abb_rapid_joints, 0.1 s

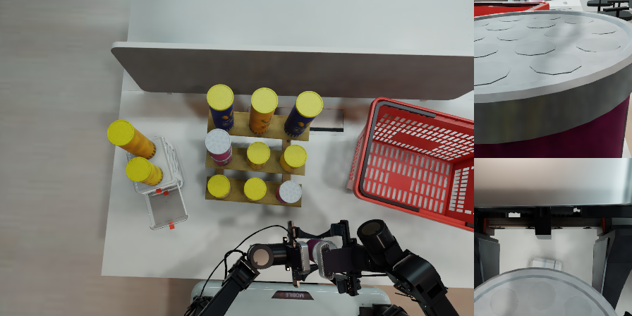R joints 38 92 106 -83 -29 -51, 217 -30 291, -8 58 -81, 100 8 -4, 88. L joints -41 78 37 36 44 5, 220 -36 243, 9 -99 -5, -100 -9 2, 67. Camera 315 193 1079, 19 1 -98, 4 -100 -1
T_ROB_R: MoveAbsJ [38.3,92.3,106.3,-82.5,-29.5,-50.7], vmax, fine, tool0;
T_ROB_R: g_MoveTo 87.8;
T_ROB_L: MoveAbsJ [-40.7,77.8,37.3,35.8,44.5,4.6], vmax, fine, tool0;
T_ROB_L: g_MoveTo 66.6;

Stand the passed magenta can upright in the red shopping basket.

T_ROB_R: MoveAbsJ [38.2,92.2,106.4,-82.0,-28.6,-50.7], vmax, fine, tool0;
T_ROB_L: g_MoveTo 25.5;
